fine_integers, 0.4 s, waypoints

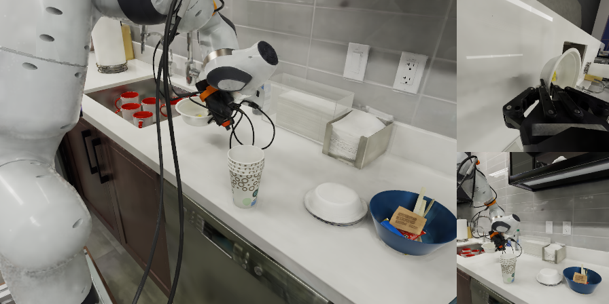R 555 369 97, -5 68 -74, -9 73 68, 12. Camera 13 -455 539, 52 69 -50, 80 -60 0
55515,36867,9697,1662,-29092,-11372,1225

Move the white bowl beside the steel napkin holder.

54849,35446,11955,1559,-29040,-10788,1199
